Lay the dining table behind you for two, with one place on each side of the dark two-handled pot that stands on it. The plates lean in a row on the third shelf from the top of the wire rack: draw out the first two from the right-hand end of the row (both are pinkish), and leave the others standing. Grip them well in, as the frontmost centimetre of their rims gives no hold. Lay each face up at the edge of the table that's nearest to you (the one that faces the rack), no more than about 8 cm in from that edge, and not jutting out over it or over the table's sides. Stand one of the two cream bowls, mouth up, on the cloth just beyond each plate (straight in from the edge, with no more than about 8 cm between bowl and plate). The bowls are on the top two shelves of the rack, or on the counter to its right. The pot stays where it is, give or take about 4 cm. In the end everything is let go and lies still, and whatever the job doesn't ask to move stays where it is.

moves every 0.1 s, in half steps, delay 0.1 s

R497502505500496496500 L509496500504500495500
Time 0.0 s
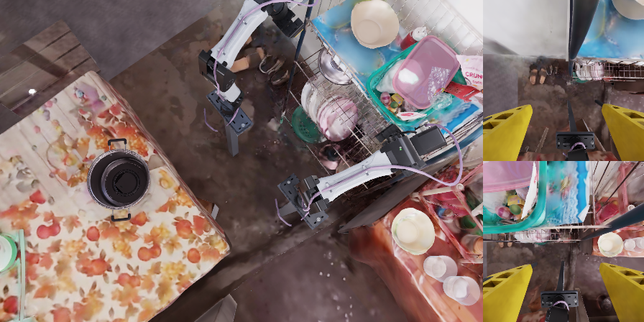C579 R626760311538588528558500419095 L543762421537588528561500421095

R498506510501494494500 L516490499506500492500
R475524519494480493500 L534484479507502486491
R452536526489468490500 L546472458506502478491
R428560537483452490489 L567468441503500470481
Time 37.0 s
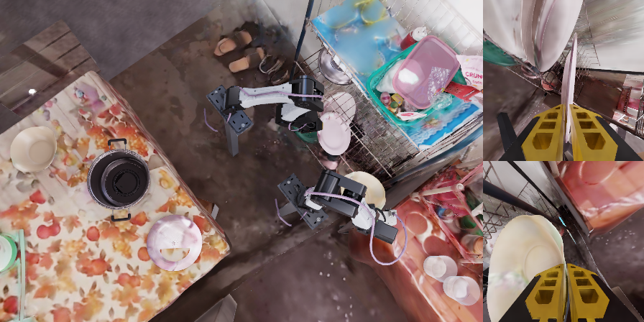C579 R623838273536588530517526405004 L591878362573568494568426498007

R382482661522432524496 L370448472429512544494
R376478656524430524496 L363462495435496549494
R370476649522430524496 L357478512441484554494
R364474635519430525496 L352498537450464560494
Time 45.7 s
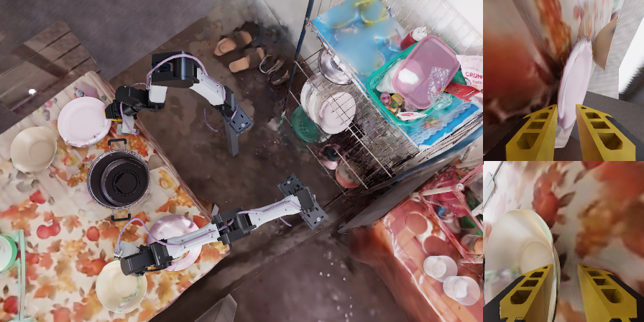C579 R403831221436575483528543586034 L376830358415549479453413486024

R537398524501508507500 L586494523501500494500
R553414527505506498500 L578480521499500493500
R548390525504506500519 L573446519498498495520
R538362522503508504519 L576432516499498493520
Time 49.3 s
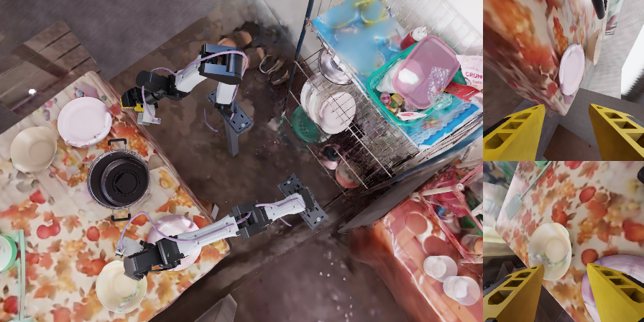C579 R413804224434573485529543585060 L398815363417551479451414486059

done
